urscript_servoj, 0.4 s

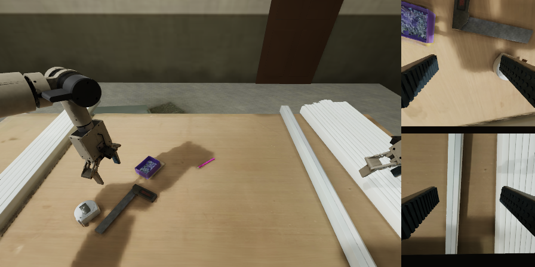R joints 59 58 99 81 -35 45 3, 493 -475 179, 26 0 -96, 0 -100 0, 76. L joints -40 85 40 -58 -137 77 70, 563 287 99, -1 -4 -100, -96 28 -1, 76. Base. Camera 169 -2 586, 77 0 -63, 0 -100 0
servoj([1.0321, 1.0193, 1.7237, 1.4084, -0.6120, 0.7859, 0.0570]) # right
rq_move(0) # right
servoj([-0.7021, 1.4757, 0.7064, -1.0108, -2.3896, 1.3513, 1.2193]) # left
rq_move(0) # left
set_base([0.000, 0.000, 0.0000])

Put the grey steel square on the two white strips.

servoj([-0.6001, 1.6964, 0.6906, -0.8278, -2.4384, 1.3565, 1.3389]) # left
set_base([0.000, 0.000, -0.0018])
